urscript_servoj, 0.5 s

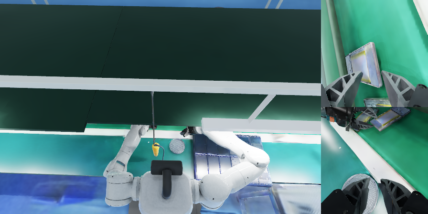R joints -13 -28 -5 -102 82 41 15, 436 -126 109, 22 55 -81, 73 -64 -24, 21. L joints -115 69 120 -81 59 -4 -46, 582 95 27, 65 -35 -68, -62 27 -74, 33. Camera -121 19 1244, 57 2 -82, 4 -100 0
servoj([-0.2227, -0.4884, -0.0862, -1.7819, 1.4273, 0.7168, 0.2639]) # right
rq_move(187) # right
servoj([-2.0098, 1.1996, 2.0914, -1.4114, 1.0222, -0.0726, -0.8078]) # left
rq_move(149) # left

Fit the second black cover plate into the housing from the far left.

rq_move(190) # right
servoj([-1.9709, 1.1643, 2.0807, -1.5133, 1.0063, -0.0461, -0.8655]) # left
rq_move(148) # left
